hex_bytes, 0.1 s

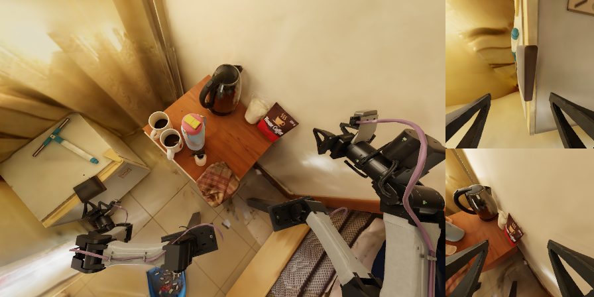R 381 424 178, -18 56 81, 98 -1 22, 90. L -542 912 -72, -64 13 76, 6 99 -12, 89. Camera 743, 11 96 24, 99 -11 0

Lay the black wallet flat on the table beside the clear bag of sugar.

800800800800800800000800800800800800800030
